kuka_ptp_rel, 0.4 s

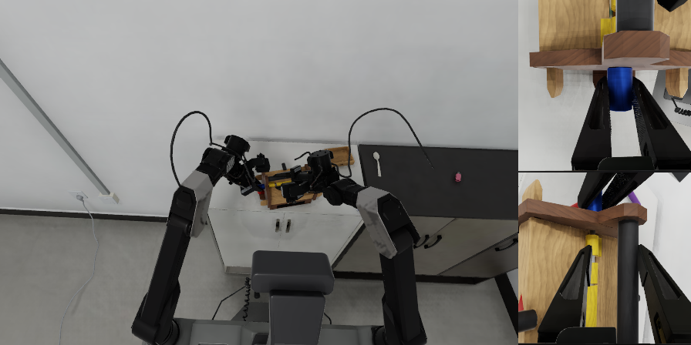R joints 28 126 -88 -3 32 -79, 433 3 115, 33 81 -49, 68 16 72, 38. L joints -23 138 -126 53 -29 49, 435 64 74, 12 -58 -81, -97 -22 2, 18. Camera -84 50 927, 56 2 -83, 3 -100 0

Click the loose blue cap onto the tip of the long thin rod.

R: PTP_REL {A1 -2.83, A2 -5.88, A3 3.31, A4 8.29, A5 -2.74, A6 1.49}
R: GRIP(38.5)
L: PTP_REL {A1 -0.14, A2 0.08, A3 0.10, A4 -0.29, A5 0.12, A6 -0.02}
L: GRIP(5.8)
